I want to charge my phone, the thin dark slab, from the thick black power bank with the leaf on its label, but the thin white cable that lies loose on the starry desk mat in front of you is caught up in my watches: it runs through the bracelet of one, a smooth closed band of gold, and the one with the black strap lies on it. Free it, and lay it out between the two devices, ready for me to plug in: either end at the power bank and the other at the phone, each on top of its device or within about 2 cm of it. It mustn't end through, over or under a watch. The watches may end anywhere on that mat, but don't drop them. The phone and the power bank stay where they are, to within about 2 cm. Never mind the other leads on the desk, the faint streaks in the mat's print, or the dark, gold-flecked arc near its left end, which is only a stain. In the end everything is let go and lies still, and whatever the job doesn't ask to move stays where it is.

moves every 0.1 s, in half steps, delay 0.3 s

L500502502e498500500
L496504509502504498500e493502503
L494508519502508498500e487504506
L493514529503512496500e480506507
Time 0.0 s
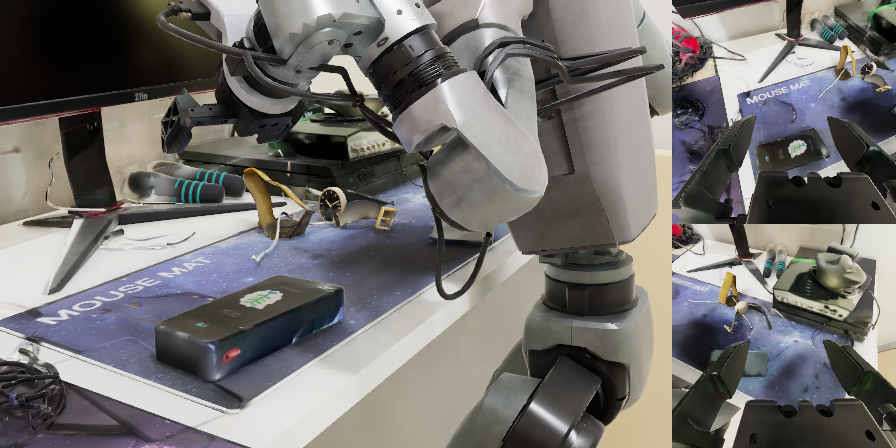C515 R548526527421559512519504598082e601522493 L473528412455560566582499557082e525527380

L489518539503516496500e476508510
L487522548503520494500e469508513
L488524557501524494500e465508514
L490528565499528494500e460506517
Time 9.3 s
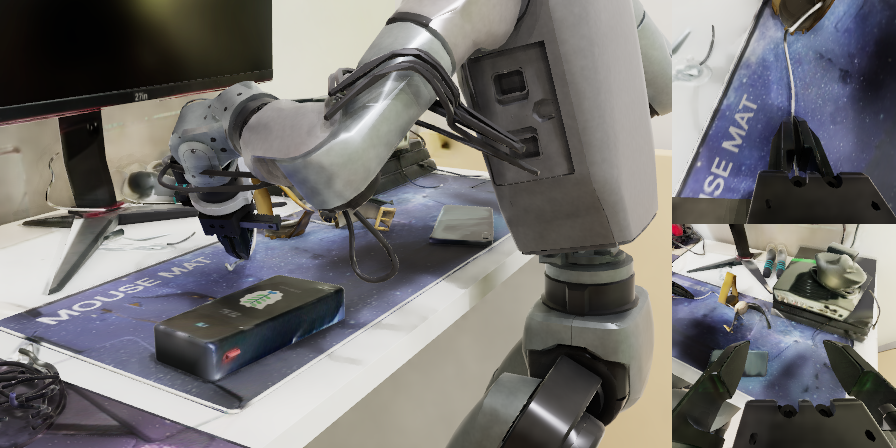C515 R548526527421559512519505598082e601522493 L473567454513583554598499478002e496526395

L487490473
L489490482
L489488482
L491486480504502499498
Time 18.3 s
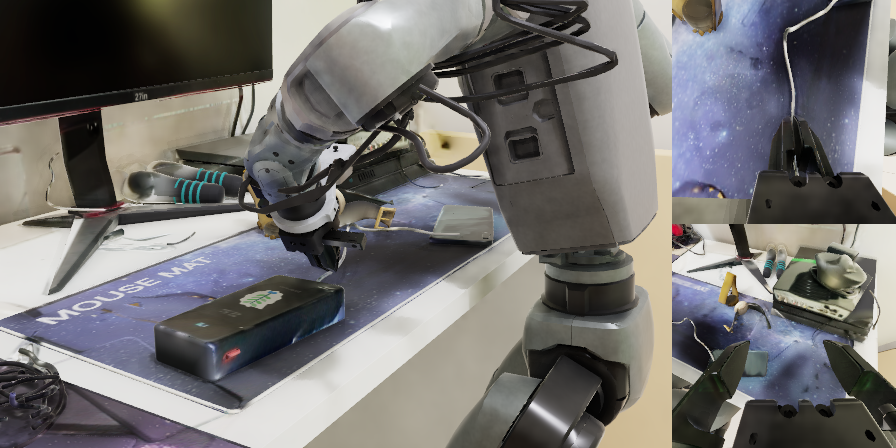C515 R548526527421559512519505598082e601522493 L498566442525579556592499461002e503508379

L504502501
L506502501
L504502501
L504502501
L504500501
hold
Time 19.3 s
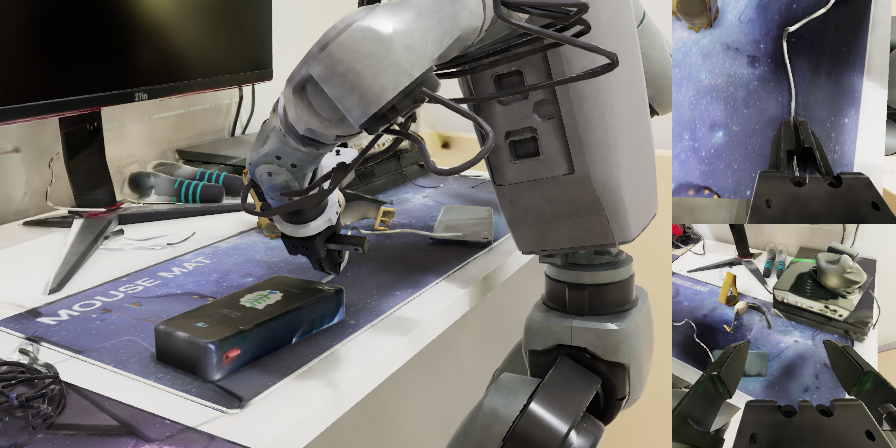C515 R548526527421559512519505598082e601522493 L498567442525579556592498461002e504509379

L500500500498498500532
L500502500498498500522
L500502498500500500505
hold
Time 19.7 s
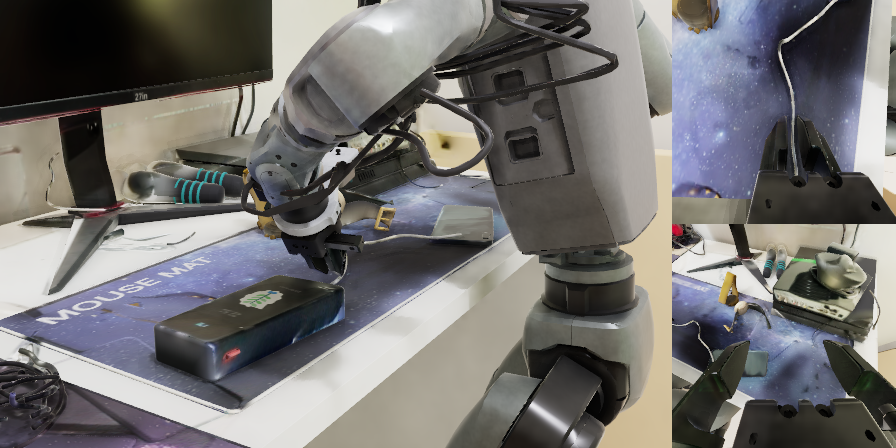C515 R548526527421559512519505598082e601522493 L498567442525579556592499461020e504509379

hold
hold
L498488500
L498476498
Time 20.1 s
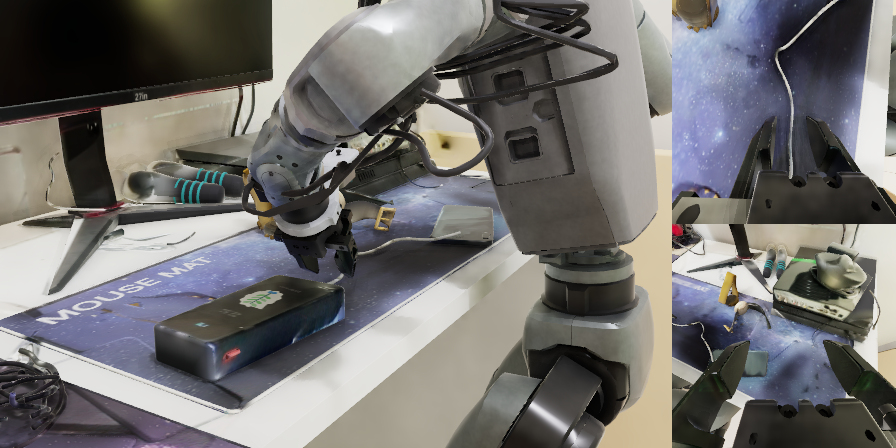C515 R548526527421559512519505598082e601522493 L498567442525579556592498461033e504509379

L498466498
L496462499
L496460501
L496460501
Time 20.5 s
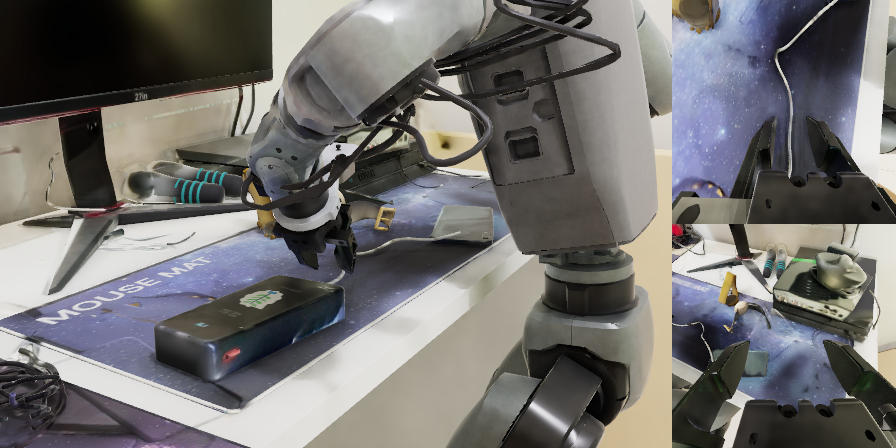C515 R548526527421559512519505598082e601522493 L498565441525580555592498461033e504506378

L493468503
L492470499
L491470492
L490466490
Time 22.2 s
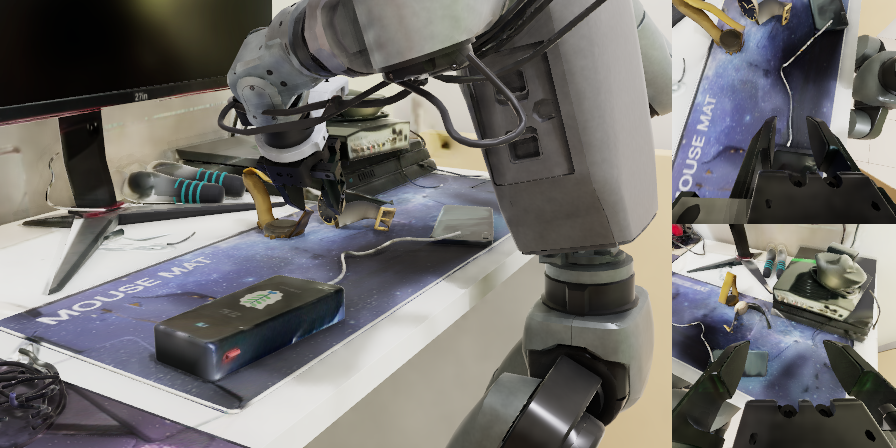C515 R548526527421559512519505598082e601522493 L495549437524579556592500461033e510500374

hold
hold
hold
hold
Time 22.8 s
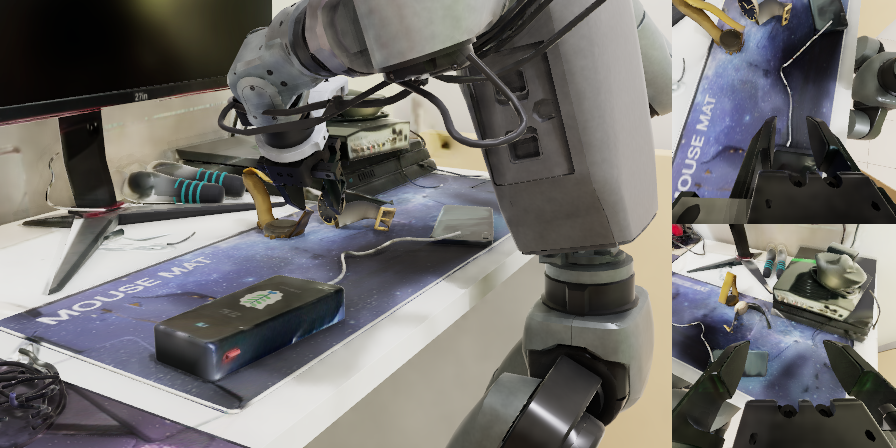C515 R548526527421559512519505598082e601522493 L495549437524579556592500461033e510500374

done
